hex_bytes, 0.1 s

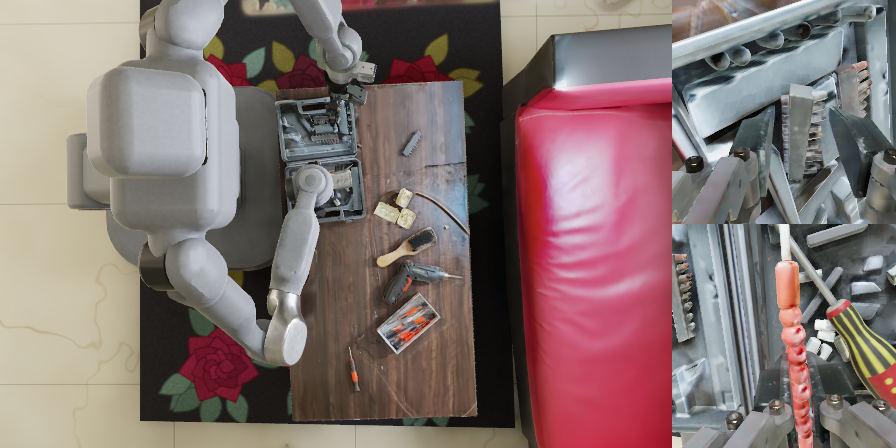R -104 1918 122, -2 99 14, 16 14 -98, 12. L -62 1960 281, -9 89 -44, -17 -45 -88, 34. Camera 1992, -3 100 0, 100 3 0

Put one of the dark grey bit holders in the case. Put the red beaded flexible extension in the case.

80C7DC8017FB8067F7FFF8007F87FE8008008009D4
